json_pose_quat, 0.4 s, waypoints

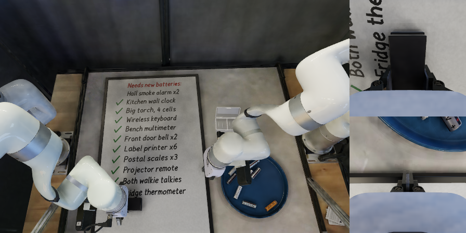R -105 -68 26, 0 15 -99, -100 0 0, 0. L -222 246 34, 0 1 -100, -100 1 0, 43. Camera -329 55 979, 43 -1 -90, -4 -100 -1
{"right": {"position": [-0.105, -0.068, 0.026], "rotation": [0.051, -0.703, 0.707, 0.054], "gripper": 0.000}, "left": {"position": [-0.222, 0.246, 0.034], "rotation": [0.003, -0.702, 0.712, 0.002], "gripper": 0.043}}

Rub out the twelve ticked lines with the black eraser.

{"left": {"position": [-0.223, 0.152, 0.035], "rotation": [0.000, -0.705, 0.709, 0.001], "gripper": 0.040}}
